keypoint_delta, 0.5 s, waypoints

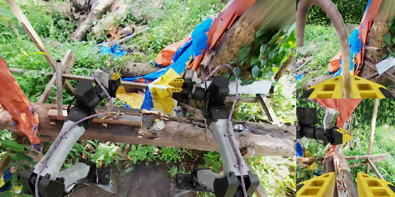R 104 531 418, -96 -1 29, 29 -3 96, 26. L -126 559 498, 53 2 85, 85 0 -53, 7. Camera 971, 2 83 56, 100 -2 0

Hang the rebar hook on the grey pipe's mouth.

R501501500498501496501502504 L482486514320522548328524511
